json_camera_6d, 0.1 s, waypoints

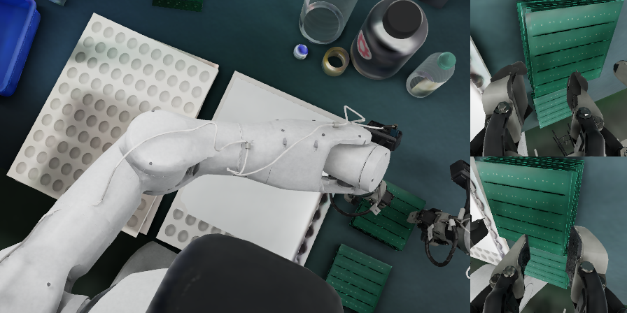R 363 130 1156, -32 -4 95, 82 49 30, 37. L 272 83 1163, 34 31 89, 82 37 -44, 38. Camera 1255, 0 -15 -99
{"right": {"position": [0.363, 0.130, 1.156], "rotation": [0.469, -0.874, 0.128, 0.822, 0.485, 0.299], "gripper": 0.037}, "left": {"position": [0.272, 0.083, 1.163], "rotation": [0.463, -0.877, 0.129, 0.821, 0.369, -0.437], "gripper": 0.038}}

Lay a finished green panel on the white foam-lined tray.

{"right": {"position": [0.363, 0.132, 1.165], "rotation": [0.469, -0.874, 0.128, 0.822, 0.484, 0.300], "gripper": 0.037}, "left": {"position": [0.271, 0.084, 1.174], "rotation": [0.456, -0.882, 0.122, 0.823, 0.366, -0.434], "gripper": 0.037}}
